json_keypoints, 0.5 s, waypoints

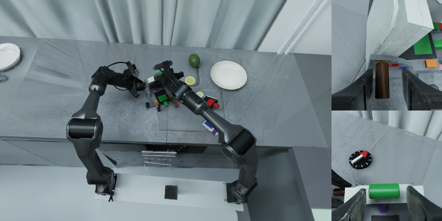R 431 81 173, 73 42 -54, 50 -86 0, 44. L 424 171 97, 33 -62 -71, -88 -48 1, 29. Camera -115 28 873, 47 2 -88, 6 -100 1
{"right": {"points": [343.2, 30.2, 237.1, 414.8, 108.4, 172.6, 446.9, 53.4, 172.9]}, "left": {"points": [384.5, 245.3, 182.5, 402.5, 159.5, 97.0, 445.7, 182.9, 96.8]}}

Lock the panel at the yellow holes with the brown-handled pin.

{"right": {"points": [343.7, 29.0, 239.5, 419.0, 102.4, 175.9, 445.5, 56.2, 176.3]}, "left": {"points": [384.5, 246.2, 184.1, 403.3, 160.5, 98.5, 447.5, 184.8, 98.7]}}
